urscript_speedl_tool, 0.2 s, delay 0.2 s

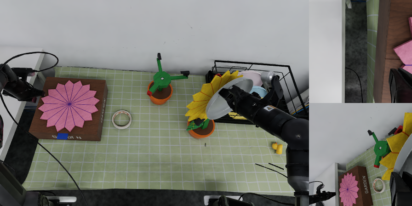R 242 477 298, -39 52 76, 66 74 -16, 4. L -441 754 400, 0 99 14, 100 0 1, 0. Camera 893, 7 88 47, 100 -8 0

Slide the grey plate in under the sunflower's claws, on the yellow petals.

speedl(in_tool([0.002, 0.000, 0.029, -0.01, 0.03, 0.00]), a=5) # right
rq_move(254) # right
speedl(in_tool([0.000, 0.000, 0.000, 0.00, 0.00, 0.00]), a=5) # left
rq_move(255) # left
